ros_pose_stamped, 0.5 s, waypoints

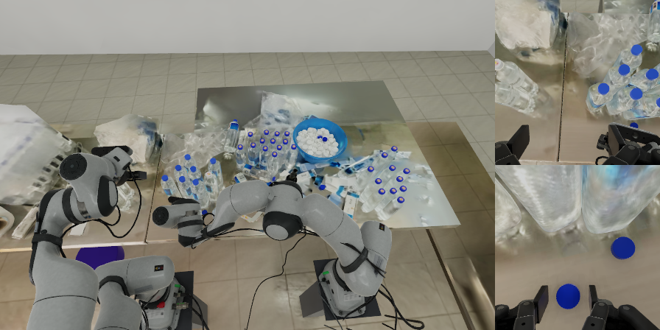R 319 296 21, 33 -9 -94, -25 -97 0, 50. L 349 439 393, 45 0 -89, 0 -100 0, 90. Camera -200 24 1236, 56 -3 -83, -8 -100 -1
right_pose: {position: {x: 0.3185, y: 0.2956, z: 0.0209}, orientation: {x: 0.977, y: -0.124, z: 0.174, w: 0.023}}
right_gripper: {position: 0.0499}
left_pose: {position: {x: 0.3486, y: 0.4388, z: 0.3931}, orientation: {x: -0.973, y: 0.002, z: -0.233, w: 0.001}}
left_gripper: {position: 0.0896}

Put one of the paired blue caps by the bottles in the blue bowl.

right_gripper: {position: 0.0002}
